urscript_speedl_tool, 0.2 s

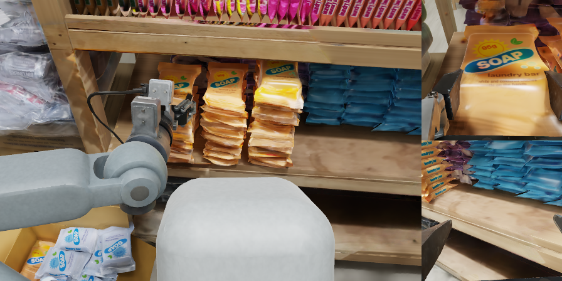R 465 685 452, -42 26 87, 90 2 43, 101. L -79 612 639, 11 32 94, 99 1 -12, 67. Camera 800, 0 77 64, 100 0 0

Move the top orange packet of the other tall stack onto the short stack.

speedl(in_tool([0.000, 0.000, 0.000, 0.00, 0.00, 0.00]), a=5) # right
rq_move(0) # right
speedl(in_tool([-0.039, -0.007, 0.017, 0.01, -0.04, -0.01]), a=5) # left
rq_move(128) # left
